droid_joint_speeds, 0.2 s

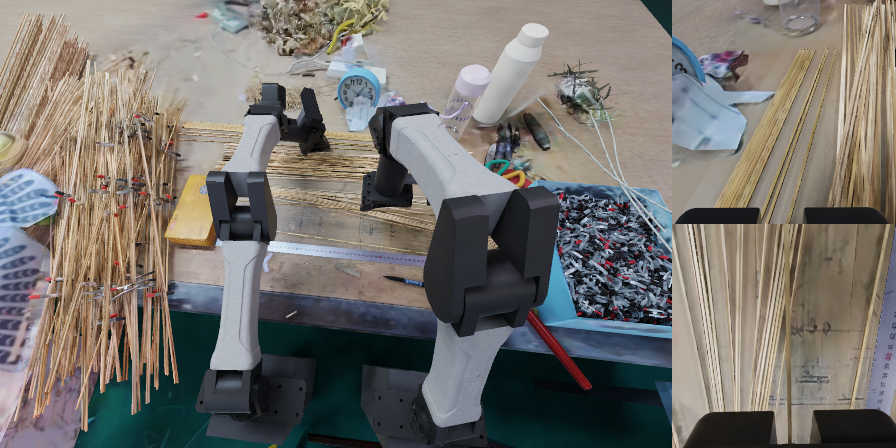R joints 15 123 103 -71 1 104, 397 -19 65, -1 -1 -100, -100 -1 1, 1. L joints 5 164 152 -44 57 62, 627 96 12, 37 -81 -46, -93 -34 -16, 2. Camera 75 10 598, 45 5 -89, 10 -100 0

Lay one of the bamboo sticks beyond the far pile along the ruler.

[0.04, -0.43, -0.83, 0.37, -0.02, 0.03, 1.00, 0.00, -0.06, -0.03, -0.16, 0.05, 0.74, 0.99]
